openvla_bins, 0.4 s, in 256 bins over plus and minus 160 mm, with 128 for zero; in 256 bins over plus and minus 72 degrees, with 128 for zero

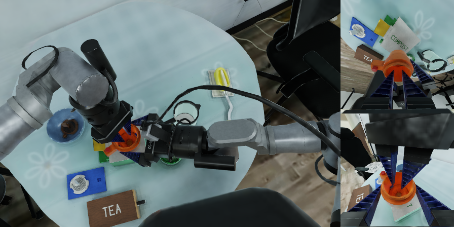R -129 72 705, -95 -3 31, 15 -91 38, 86. L -129 65 690, 14 47 87, 59 -74 30, 24. Camera 867, 0 -38 -92

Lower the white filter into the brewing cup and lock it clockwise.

128 128 128 128 128 128 177 127 115 95 128 128 128 61
